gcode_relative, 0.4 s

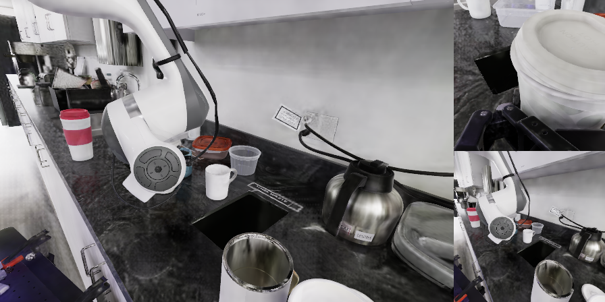R 466 -46 88, 67 64 -37, 69 -72 0, 82. Camera 36 -500 364, 81 46 -36, 51 -86 6

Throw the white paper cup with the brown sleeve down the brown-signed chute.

G91 G1 X0.5 Y-0.3 Z33.7 A0.0 B0.0 C0.0 S81.7
